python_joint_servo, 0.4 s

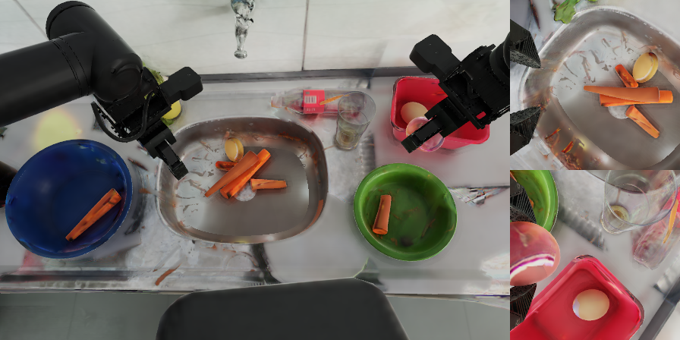R joints -77 -59 70 -93 -95 88 -15, 443 -339 251, 11 3 -99, 51 -86 3, 66. L joints -110 34 -122 -89 102 70 -9, 418 200 234, -13 -5 -99, -76 -64 13, 49. Camera 134 -6 958, 34 3 -94, -5 -100 -5
right.servo_j([-1.337, -1.034, 1.223, -1.614, -1.653, 1.530, -0.262])
right.gripper.move(0.066)
left.servo_j([-1.918, 0.589, -2.133, -1.555, 1.774, 1.222, -0.159])
left.gripper.move(0.049)

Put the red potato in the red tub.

right.servo_j([-1.492, -1.048, 1.440, -1.602, -1.171, 1.444, 0.281])
right.gripper.move(0.025)
left.servo_j([-1.872, 0.548, -2.118, -1.541, 1.820, 1.178, -0.081])
